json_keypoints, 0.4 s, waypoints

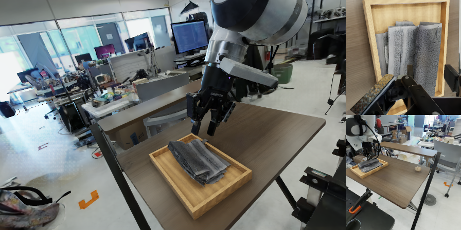R 577 176 114, 8 45 -89, 14 88 46, 48. Camera 279 424 348, 80 -45 -40, -56 -80 -21
{"arm": {"points": [567.3, 122.0, 220.2, 572.1, 146.1, 97.8, 582.0, 206.1, 129.2]}}

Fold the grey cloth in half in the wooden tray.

{"arm": {"points": [585.7, 130.7, 144.3, 596.1, 180.6, 32.4, 605.4, 222.6, 65.0]}}
